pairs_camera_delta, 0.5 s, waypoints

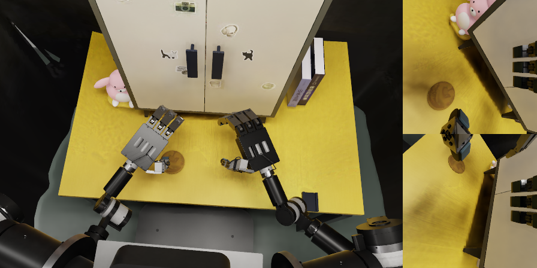R 94 49 1218, -34 22 91, -24 92 -31, 112, tips -110 -43 143, -157 -168 130, -132 -190 130, -104 -207 122. L -128 40 1243, 0 10 99, -2 -99 10, 114, tips -112 41 144, -161 174 130, -134 194 127, -106 211 121. Camera 1382, 0 -35 -94

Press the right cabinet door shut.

R: position x=-2 y=+6 z=-9 rotation rx=-0.1 ry=-0.2 rz=+0.0 grip=-1 thumb thumb_x=+0 thumb_y=+0 thumb_z=+0 index index_x=+0 index_y=+0 index_z=+0 middle middle_x=+0 middle_y=+0 middle_z=+1 ring ring_x=+1 ring_y=+1 ring_z=+0 | L: position x=-1 y=+6 z=-8 rotation rx=-0.1 ry=+0.1 rz=+0.0 thumb thumb_x=+0 thumb_y=+0 thumb_z=+0 index index_x=+0 index_y=-1 index_z=+0 middle middle_x=+1 middle_y=-1 middle_z=+0 ring ring_x=+0 ring_y=+0 ring_z=+0
